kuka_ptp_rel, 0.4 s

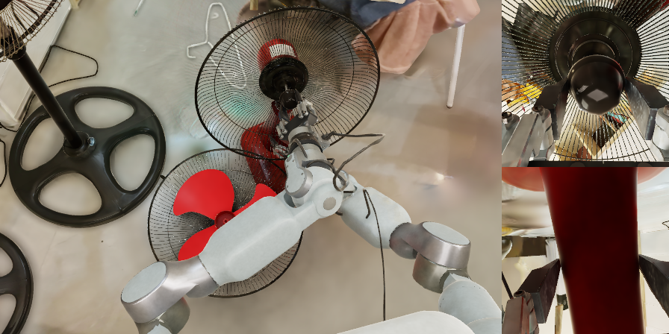R joints -22 76 -38 30 -123 -17 0, 745 -140 130, 90 27 -35, -29 96 0, 68. L joints 13 -83 40 -86 94 26 66, 658 -124 445, 93 -12 -36, -17 71 -69, 46. Camera 81 118 1433, 40 -10 -91, -25 -97 0

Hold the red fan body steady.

R: PTP_REL {A1 0.07, A2 0.00, A3 0.04, A4 0.00, A5 0.07, A6 0.01, A7 -0.09}
R: GRIP(26.4)
L: PTP_REL {A1 -0.27, A2 -0.23, A3 0.08, A4 0.87, A5 -0.12, A6 -0.47, A7 -0.50}
L: GRIP(0.7)
